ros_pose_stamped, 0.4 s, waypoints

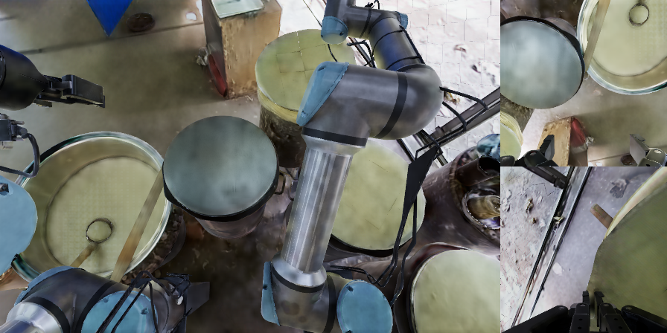R 910 -407 157, 36 -38 -85, -59 61 -53, 9. L 371 289 416, 47 -2 -88, 3 100 0, 88. Camera 80 2 750, 42 -4 -91, -4 -100 3
right_pose: {position: {x: 0.9105, y: -0.4069, z: 0.1573}, orientation: {x: -0.359, y: 0.892, z: -0.255, w: 0.101}}
right_gripper: {position: 0.0088}
left_pose: {position: {x: 0.3714, y: 0.2894, z: 0.4161}, orientation: {x: 0.015, y: 0.970, z: -0.005, w: 0.243}}
left_gripper: {position: 0.0876}

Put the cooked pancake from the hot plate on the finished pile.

right_pose: {position: {x: 0.9337, y: -0.4333, z: 0.0887}, orientation: {x: -0.366, y: 0.909, z: -0.183, w: 0.073}}
right_gripper: {position: 0.0005}
